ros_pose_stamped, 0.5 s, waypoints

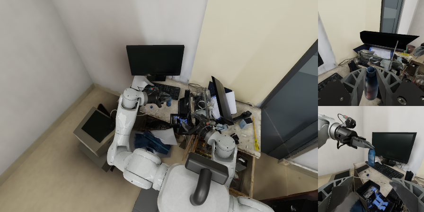R 382 118 269, 47 86 -21, 88 -48 0, 79. L 464 277 296, 66 -67 -33, -71 -71 1, 17. Camera -104 84 1028, 53 24 -81, 42 -91 0
right_pose: {position: {x: 0.3821, y: 0.1175, z: 0.2685}, orientation: {x: -0.667, y: -0.398, z: -0.541, w: 0.321}}
right_gripper: {position: 0.0788}
left_pose: {position: {x: 0.4637, y: 0.2765, z: 0.2964}, orientation: {x: 0.754, y: -0.311, z: 0.533, w: 0.224}}
left_gripper: {position: 0.0166}

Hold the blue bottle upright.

right_pose: {position: {x: 0.3900, y: 0.1498, z: 0.2698}, orientation: {x: -0.660, y: -0.409, z: -0.535, w: 0.334}}
left_pose: {position: {x: 0.4458, y: 0.2657, z: 0.3042}, orientation: {x: 0.748, y: -0.332, z: 0.524, w: 0.235}}
left_gripper: {position: 0.0000}
